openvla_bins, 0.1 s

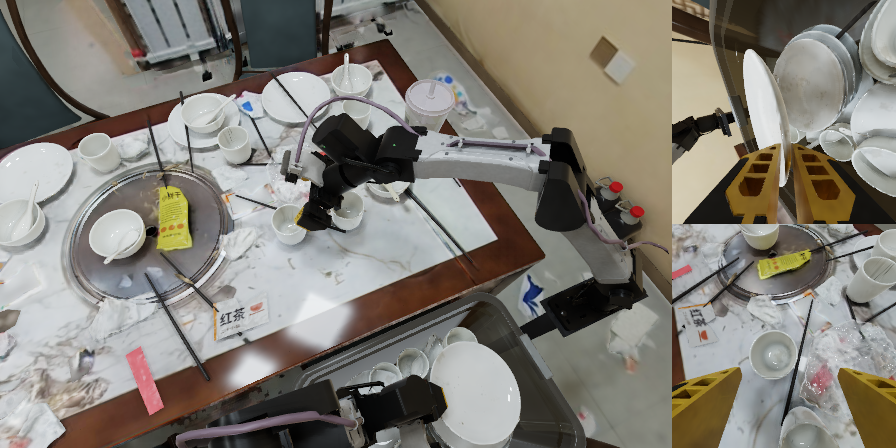R -67 -53 785, -69 29 66, 8 -88 47, 94. L 189 334 736, 75 18 63, -63 47 62, 9. Camera 1100, 0 -47 -88

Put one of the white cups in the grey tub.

126 129 129 127 127 127 255 129 129 129 128 128 129 0
